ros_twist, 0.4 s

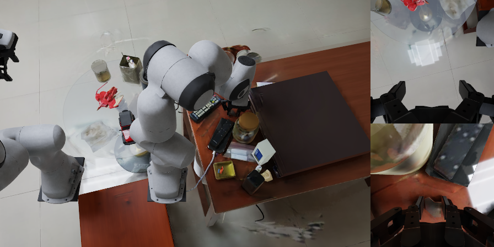R 253 -547 96, -14 2 -99, 9 100 0, 30. L 292 359 370, 0 2 -100, -100 1 0, 85. Camera -391 -327 1260, 45 1 -89, 0 -100 0

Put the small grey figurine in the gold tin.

right_twist: {linear: {x: 0.003, y: 0.000, z: 0.020}, angular: {x: 0.00, y: -0.01, z: 0.00}}
right_gripper: {position: 0.000}
left_twist: {linear: {x: 0.000, y: 0.000, z: 0.000}, angular: {x: 0.00, y: 0.00, z: 0.00}}
left_gripper: {position: 0.085}
